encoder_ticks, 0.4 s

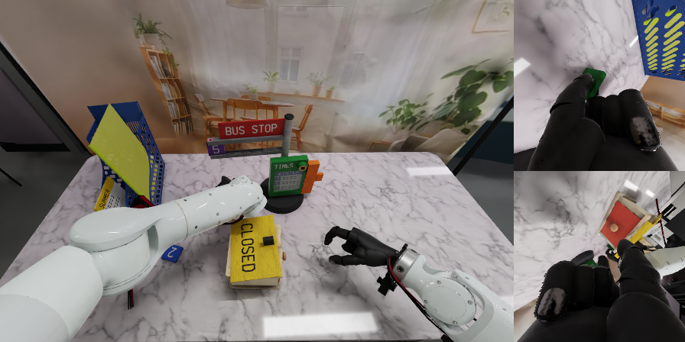R joints -118 -37 85 -103 -12 -25 5, 339 -207 125, -3 97 -24, -98 2 17, 37, tips 13 -114 201, 17 -162 199, -3 -121 122, 12 -123 89, 27 -118 103. L joints 31 -87 2 -46 59 27 -57, 555 120 29, -13 37 -92, 95 30 -2, 7, tips -3 132 209, -14 146 195, -22 118 121, -8 119 114, 8 117 107. Camera 90 -12 704, 68 0 -73, 0 -100 0
709,1624,3015,873,1914,1765,2103,37,13,-114,201,17,-162,199,-3,-121,122,12,-123,89,27,-118,103,2403,1063,2068,1522,2718,2354,1401,7,-3,132,209,-14,146,195,-22,118,121,-8,119,114,8,117,107

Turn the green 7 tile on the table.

709,1624,3015,873,1914,1765,2103,40,13,-114,200,17,-162,199,-3,-121,122,12,-123,89,27,-118,103,2406,1057,2068,1531,2718,2354,1405,2,-3,133,209,-14,146,195,-22,118,121,-8,119,114,8,117,107
